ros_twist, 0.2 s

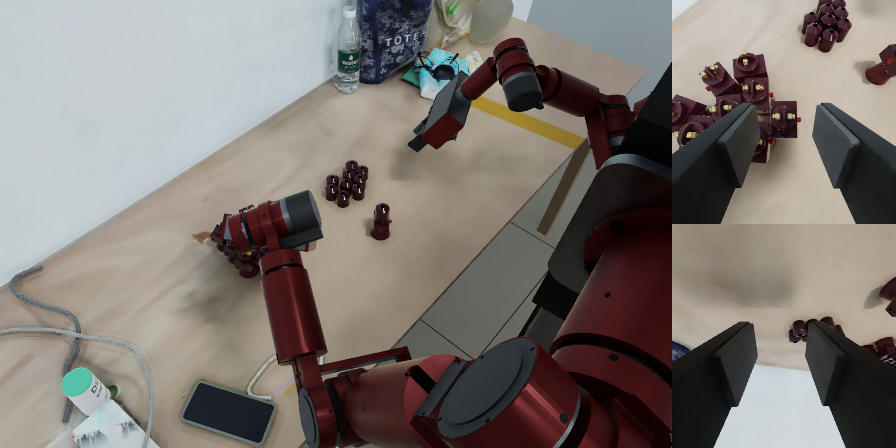R 460 -210 125, 47 15 -87, -31 95 0, 36. L 535 155 104, 29 -56 -78, -89 -46 0, 40. Camera 77 584 895, 38 -50 -78, -79 -61 0

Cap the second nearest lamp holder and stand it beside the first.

right_twist: {linear: {x: 0.049, y: 0.127, z: -0.044}, angular: {x: 0.00, y: 0.00, z: -0.47}}
right_gripper: {position: 0.034}
left_twist: {linear: {x: 0.038, y: -0.051, z: -0.074}, angular: {x: 0.22, y: 0.12, z: -0.04}}
left_gripper: {position: 0.038}
